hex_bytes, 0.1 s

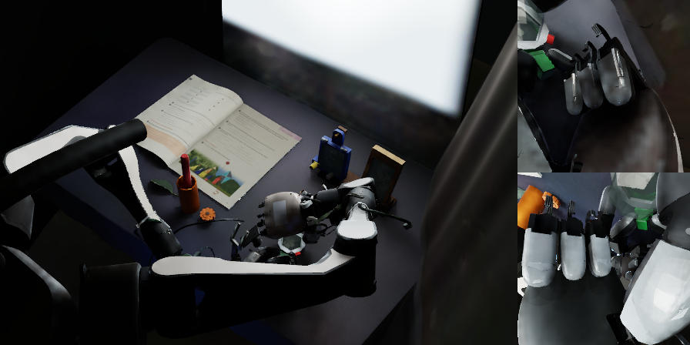R 78 1088 674, 4 99 -16, 98 -7 -16, 45, tips 21 103 76, 23 33 83, 9 71 10, 26 66 -2, 39 65 -17. L 56 1099 627, 31 65 69, 87 11 -49, 13, tips 37 -83 74, 36 -40 78, 25 -66 19, 40 -65 2, 52 -63 -12. Camera 1119, 0 79 62, 100 0 0

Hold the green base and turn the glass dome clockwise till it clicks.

7FF7FC822800800800FFF800800800800800800800800800800800800800800800800800800800800800FFF800800800800800800800800800800800800800800800
